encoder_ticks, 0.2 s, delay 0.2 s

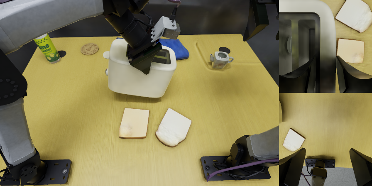R joints -10 86 110 -88 -6 -11, 275 -347 316, 44 3 -90, 4 -100 -2, 87. L joints -44 114 111 -64 29 42, 278 -42 201, -8 -60 -80, -100 6 5, 36. Camera -81 -9 557, 58 -1 -82, -2 -100 0
1929,3031,3303,1045,1975,1926,87,1548,3340,3314,1325,2376,2529,36

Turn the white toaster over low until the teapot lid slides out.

1929,3031,3303,1045,1975,1926,87,1542,3318,3328,1362,2357,2536,0
